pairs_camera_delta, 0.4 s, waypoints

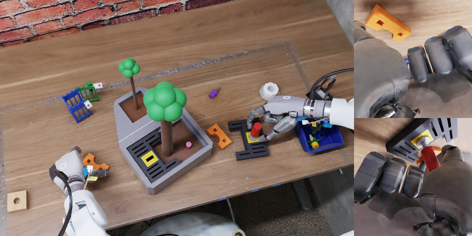R 242 43 1159, -48 71 52, 52 71 -48, 38, tips -60 -141 231, -57 -189 232, -26 -148 133, -5 -150 127, 11 -158 120. L -256 143 1130, 10 32 94, -82 -51 26, 92, tips -87 117 216, -88 225 214, -34 149 119, -15 153 120, 4 157 115. Camera 1112, 0 -46 -89

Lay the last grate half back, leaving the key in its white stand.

R: position x=-1 y=+0 z=+0 rotation rx=+0.1 ry=-0.2 rz=+0.2 grip=-1 thumb thumb_x=+0 thumb_y=+0 thumb_z=+0 index index_x=+0 index_y=+0 index_z=+0 | L: position x=+0 y=+0 z=+0 rotation rx=+0.1 ry=+0.1 rz=+0.2 grip=+2 thumb thumb_x=+0 thumb_y=+0 thumb_z=+0 index index_x=+0 index_y=-1 index_z=+0 middle middle_x=+0 middle_y=+0 middle_z=+0
